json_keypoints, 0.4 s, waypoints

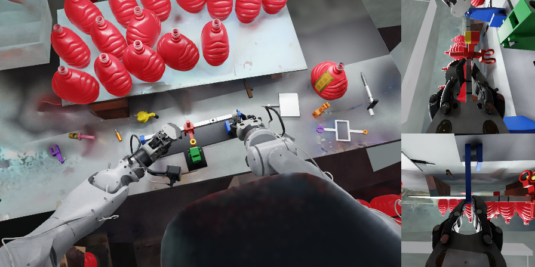R 477 -171 138, 72 1 -70, -1 100 1, 12. L 484 25 128, 47 -88 -5, -10 1 -99, 13. Camera 163 35 1042, 31 -8 -95, -26 -97 0
{"right": {"points": [391.3, -172.3, 221.8, 477.5, -186.7, 138.1, 477.2, -155.0, 138.4]}, "left": {"points": [427.7, 130.6, 135.0, 482.7, 25.1, 112.0, 486.0, 24.9, 144.7]}}

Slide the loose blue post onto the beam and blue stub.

{"right": {"points": [390.4, -162.2, 221.8, 476.6, -169.4, 138.0, 476.2, -149.4, 138.3]}, "left": {"points": [427.9, 130.1, 135.3, 483.2, 24.3, 119.5, 485.2, 24.2, 139.4]}}
